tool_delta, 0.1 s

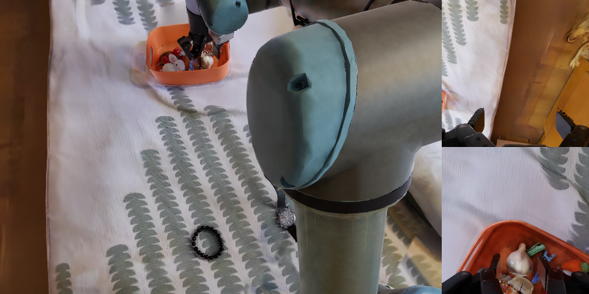R -33 695 572, 0 100 -1, -84 -1 -54, 49. L -383 330 87, -19 88 44, -92 -2 -38, 88. Camera 760, 0 91 42, 100 0 0

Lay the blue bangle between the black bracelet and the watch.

R517497457501499514501 L500500500500500500501
